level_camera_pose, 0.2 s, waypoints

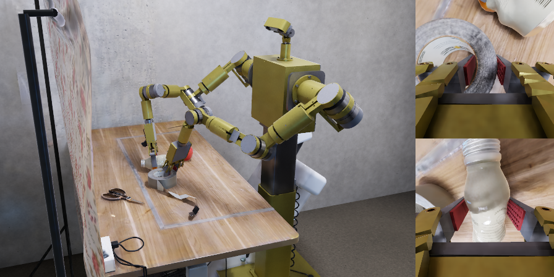R -254 820 1891, 14 96 -24, -2 24 97, 57. L -175 826 1783, -31 89 34, 73 0 68, 33. Camera 856, 0 34 94, 100 0 0
R436705723514596476498524597057 L456706696469589534573500568033

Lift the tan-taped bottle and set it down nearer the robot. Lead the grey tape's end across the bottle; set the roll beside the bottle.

R436705723514596476498524597016 L456706696469589534573499568000
